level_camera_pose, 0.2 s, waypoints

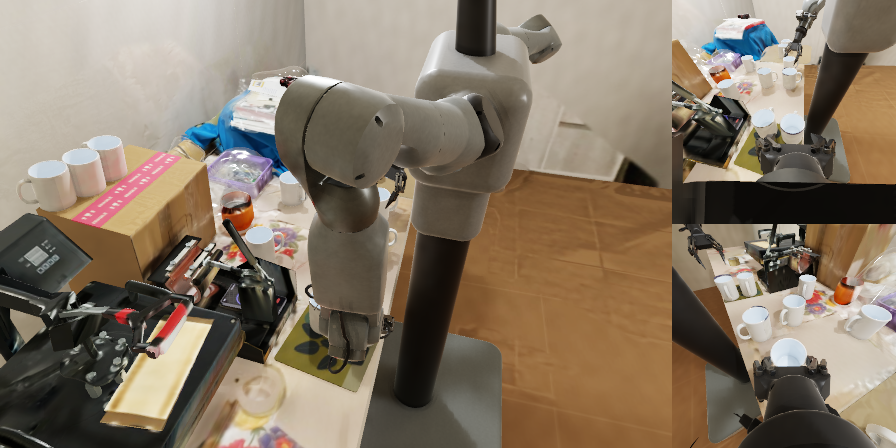R 134 853 1185, -48 73 -49, -71 0 70, 75. L 61 787 660, 11 73 67, 99 0 -16, 88. Camera 918, 0 62 78, 100 -1 0
R534713546452573451429500570075 L515697415511573567599500484088

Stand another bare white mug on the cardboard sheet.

R534713546452573451428500570034 L515697415511573567599500484089
